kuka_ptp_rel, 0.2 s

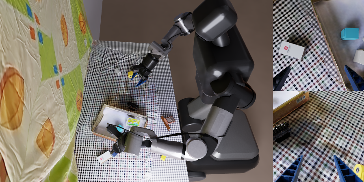R joints -17 -55 40 -117 156 -50 121, 393 -169 92, 55 27 -79, 46 -89 2, 61. L joints -41 54 -32 -75 -106 -60 -63, 498 279 120, 36 -29 -89, -65 -76 -2, 101. Camera 413 694 1259, -2 -56 -83, -100 3 0

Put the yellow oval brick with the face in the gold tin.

R: PTP_REL {A1 4.68, A2 -1.62, A3 -3.46, A4 -0.91, A5 2.37, A6 1.19, A7 3.53}
R: GRIP(60.4)
L: GRIP(101.0)
